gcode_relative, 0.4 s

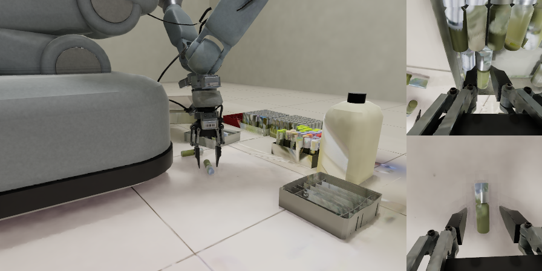R 139 -207 19, -7 -16 -99, -91 41 0, 49. L 285 -23 22, 8 -29 -95, 97 23 1, 19. Camera -275 -802 310, 53 80 -28, 83 -55 0

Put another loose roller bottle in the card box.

T1 G91 G1 X0.0 Y0.0 Z0.0 A0.0 B0.0 C0.0 S49.7
T2 G91 G1 X1.1 Y0.1 Z-0.3 A0.1 B-0.1 C-0.3 S33.8
